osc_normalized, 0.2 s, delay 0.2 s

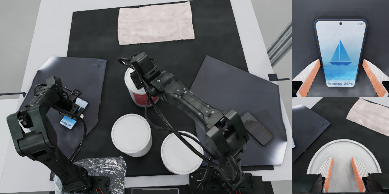R 432 47 208, 60 36 -72, 51 -86 -1, 41. L 330 394 25, -1 1 -100, -48 -87 0, 90. Camera 17 -33 957, 38 7 -92, -2 -100 -8

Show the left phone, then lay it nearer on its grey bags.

[0.002, -0.003, 0.000, 0.000, 0.000, 0.000, 0.11, 0.000, 0.000, 0.000, -0.006, 0.000, 0.000, -0.59]
